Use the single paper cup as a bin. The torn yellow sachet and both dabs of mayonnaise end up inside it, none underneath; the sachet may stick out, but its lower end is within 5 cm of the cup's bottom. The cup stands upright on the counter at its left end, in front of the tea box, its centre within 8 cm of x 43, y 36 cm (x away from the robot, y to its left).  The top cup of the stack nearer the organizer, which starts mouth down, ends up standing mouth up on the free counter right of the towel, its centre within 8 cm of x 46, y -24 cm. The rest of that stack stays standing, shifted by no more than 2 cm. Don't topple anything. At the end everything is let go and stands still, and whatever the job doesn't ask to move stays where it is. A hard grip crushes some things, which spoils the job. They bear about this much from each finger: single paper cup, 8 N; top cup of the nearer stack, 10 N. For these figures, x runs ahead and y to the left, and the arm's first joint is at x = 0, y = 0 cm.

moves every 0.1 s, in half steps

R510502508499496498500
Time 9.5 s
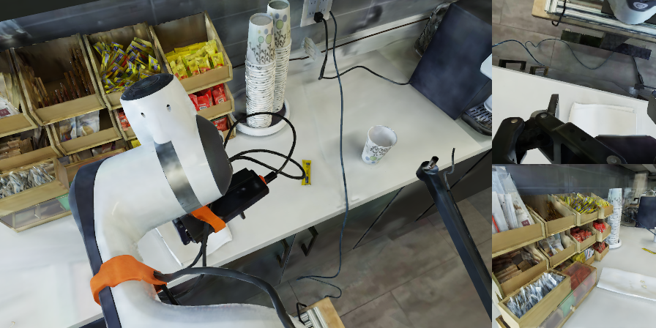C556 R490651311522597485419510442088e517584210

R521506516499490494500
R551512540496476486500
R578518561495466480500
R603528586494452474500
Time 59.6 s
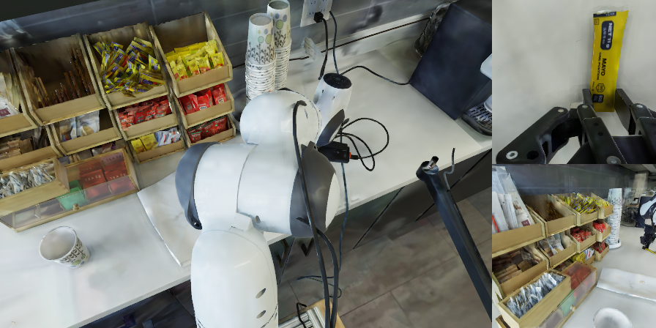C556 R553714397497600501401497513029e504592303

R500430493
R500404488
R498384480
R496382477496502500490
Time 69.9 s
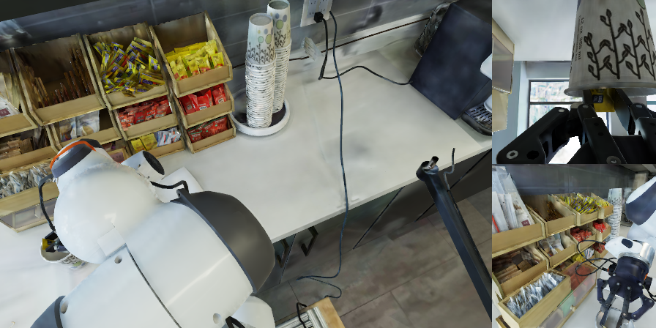C556 R380686319420550467538499408029e482575266

R500500500500500500511
R500500500500500500511
hold
hold
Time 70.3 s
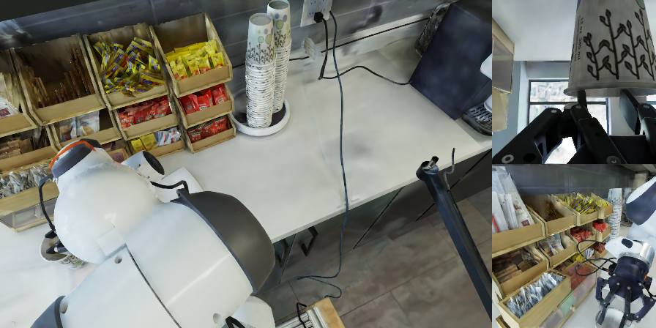C556 R380686319420550467538499408039e482575266

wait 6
R500498500
R500496500
R505480501
R509464504
R529442511498506497500
R549424513496512489500
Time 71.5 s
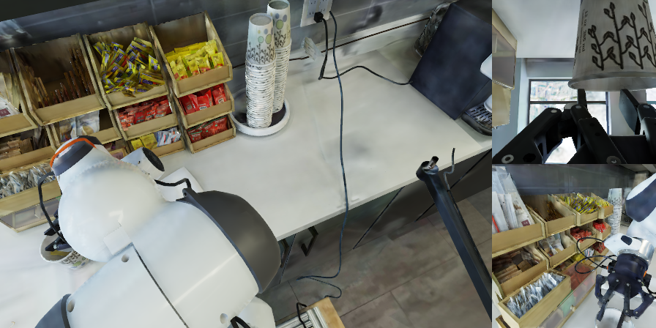C556 R381684321421551467538499408039e486575266

R586426524491532477491
R613430527486546469491
R642448526480562461493
R662462523476572456500
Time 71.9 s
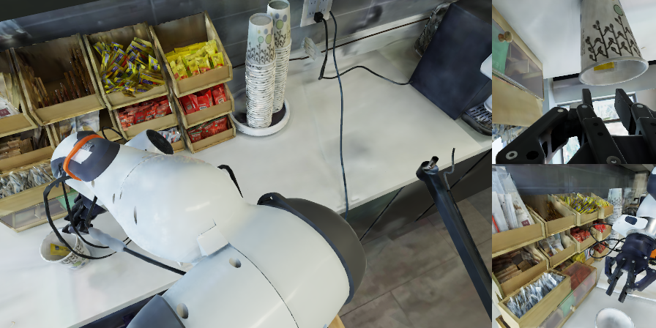C556 R396677329426565480516487402030e505573263

R671474527478580450500
R672484529478584446500
R670500533479586445500
R667514537480586442500
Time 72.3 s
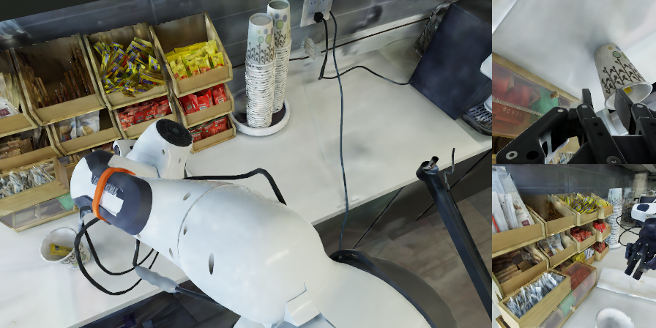C556 R420676335443582496472476407030e518574249

R661536538480586442500
R653554536480582442500
R647568534477580441500
R642578537477580441500
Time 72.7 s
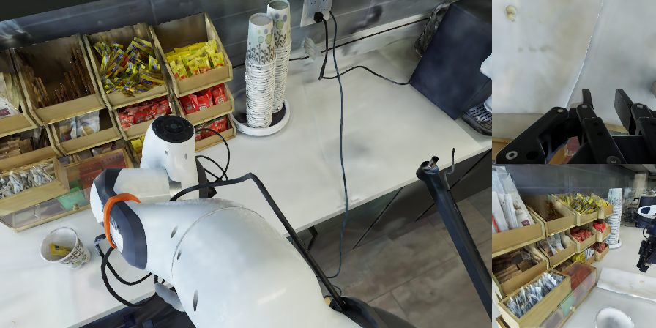C556 R444684341470595504431481430030e513573242

R632584539479572445500
R619584541482564450500
R590576540488548463500
R570568536493534472500
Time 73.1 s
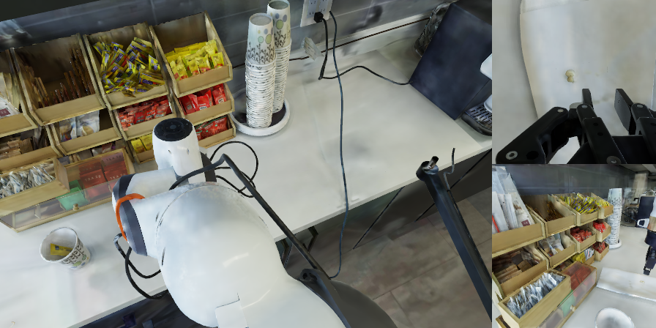C556 R462698344493600499411493456030e504572248

R543548530497520483500
R523532528503510489500
R508514525506506494500
R501502522509504495500
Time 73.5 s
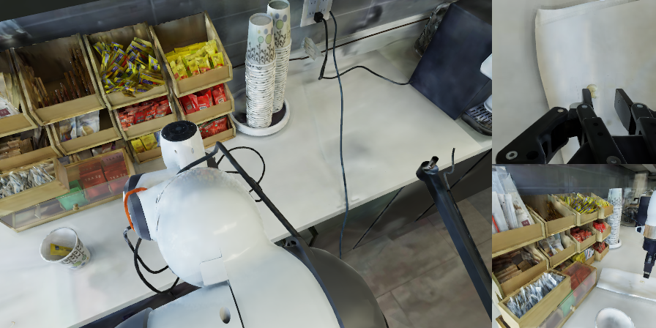C556 R467704345498600495408496461030e501572255

R498494520510502497500
R498490520510502497500
R498490520510502497500
R497490518510502497500
R497490518510500497500
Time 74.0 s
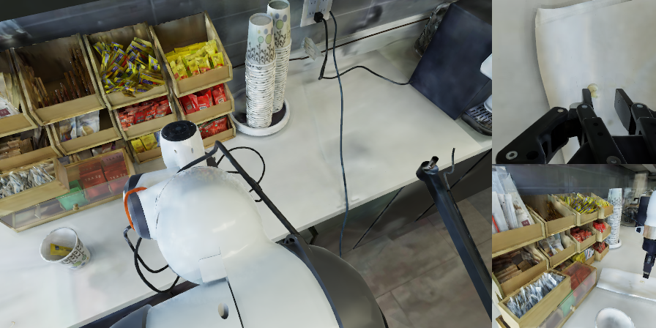C556 R467704345498600495408496462030e500572256

R498490517510500497500
R498490517510500497500
R498490517510500497500
R498490517510502497500
R498490517510502497500
R496492514508502498500
R497492511506500499500
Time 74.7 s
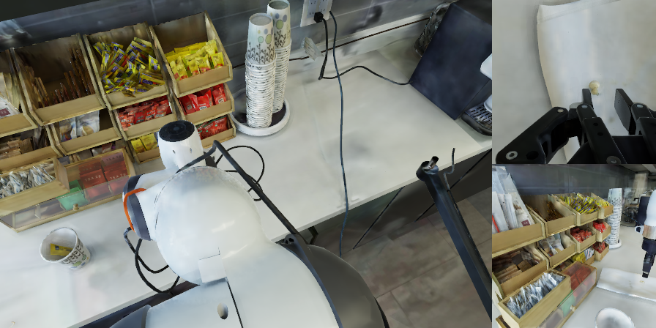C556 R467704346499600497408498462030e500572256

R497492511506500499500
R497494511506500499500
R497494511506500499500
R499494510506500499500
R499494510506500499500
R499494510506500499500
R499494510506500499500
R499494510506500499500
R498494508
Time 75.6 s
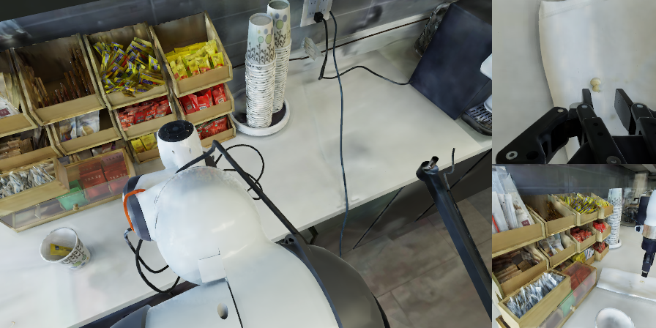C556 R467704347499600498408499462030e500572255

R498496504
R497496499
R497496499
R497496499
R498502497
R500508496
R499510494
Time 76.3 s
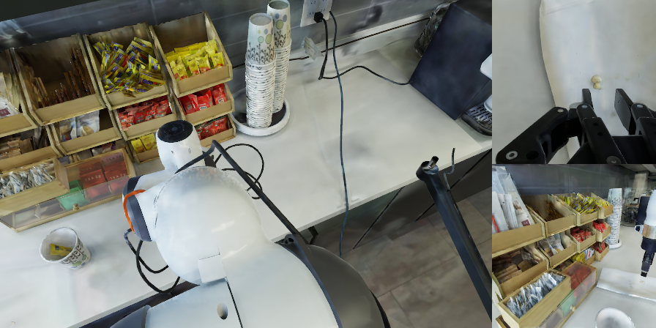C556 R467704348499600499408499462030e500572256

R500516493
R501520490
R501520490
R501522490
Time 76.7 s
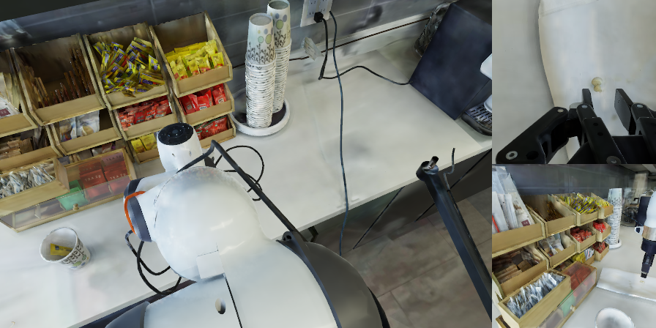C556 R467705348499600499408499462030e500572256

R501522490
R501520490
R499520491
R500522493
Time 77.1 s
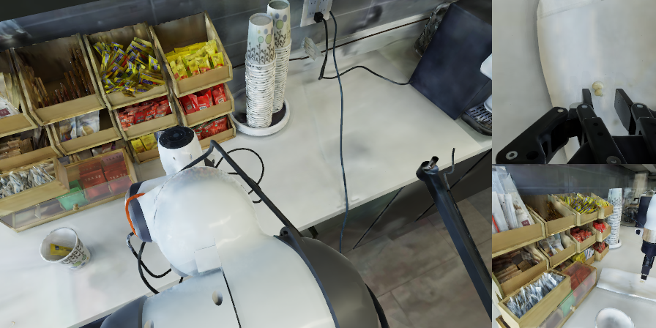C556 R467707347500600499408499462030e499572258

R500518493
R500520493
R499522494
R499520494
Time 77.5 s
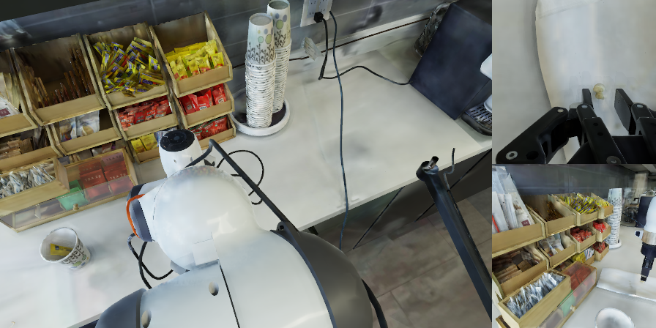C556 R467709347500600500408500462030e499572259

R499522494
R499522494
R499518494
R499518494
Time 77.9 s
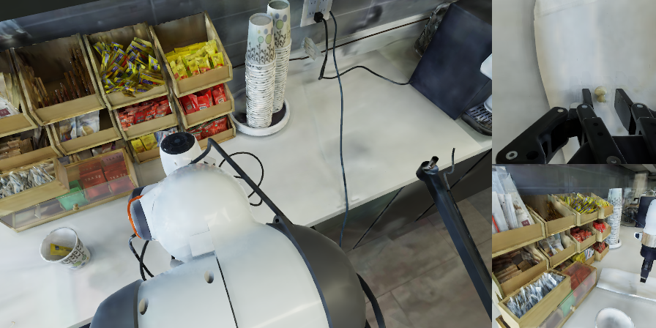C556 R467712347500600500408500462030e498572261

R499518494
R498518492
R499520491
R499520491
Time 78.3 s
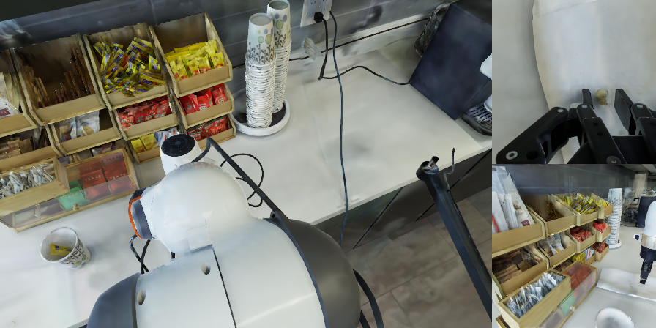C556 R467713347500600500408500462030e497573262

R498520492
R498520492
R499520494
R498520492
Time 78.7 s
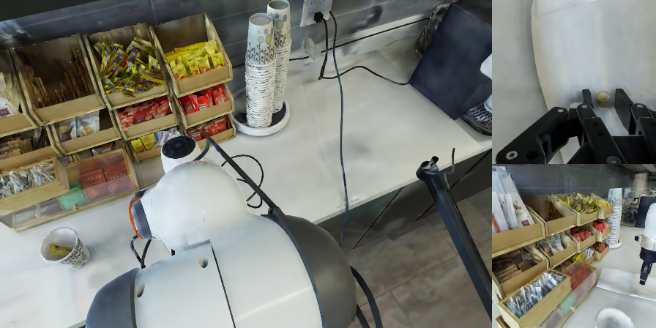C556 R467715347500600500408500462030e497573263

R499524491
R500500500
R500500500500500500500
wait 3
R505500501500500500482
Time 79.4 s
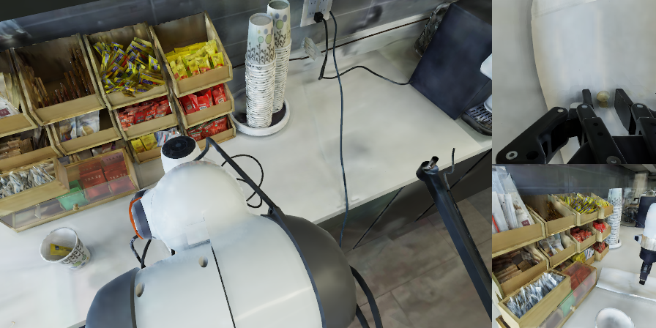C556 R467714348500600500408500462029e497573263

R512500505500500500482
R512500505500500500484
R513502502500500500494
R510502501
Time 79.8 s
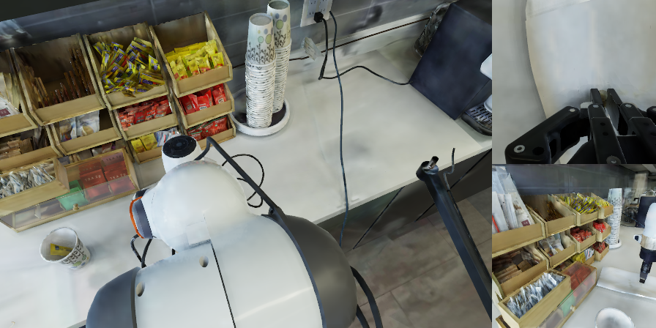C556 R467714348500600501408500462013e497573263

R510502501
R509498499
R509496499
R507476500
R507458500
R509422499
R510394494
